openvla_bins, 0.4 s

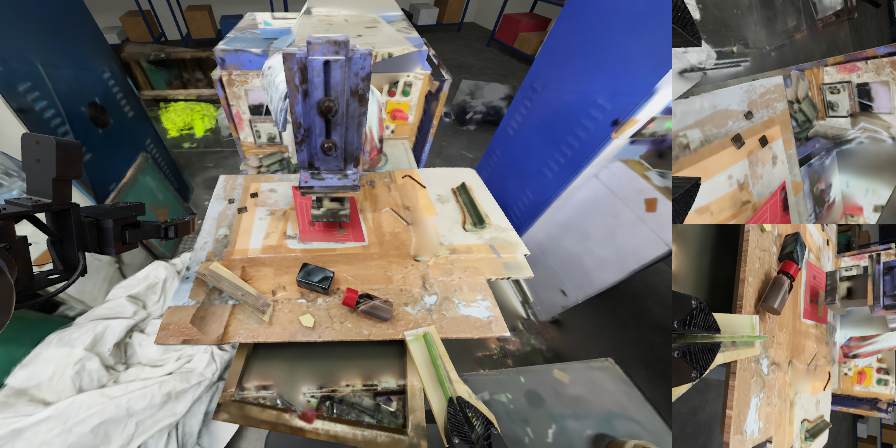R 167 256 343, -15 -45 88, 99 -13 10, 6. L -320 -22 491, 18 -23 96, 97 19 -14, 105. Camera 482, 0 -63 -78

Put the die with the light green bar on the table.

138 101 149 130 131 133 0 128 128 128 128 128 128 255
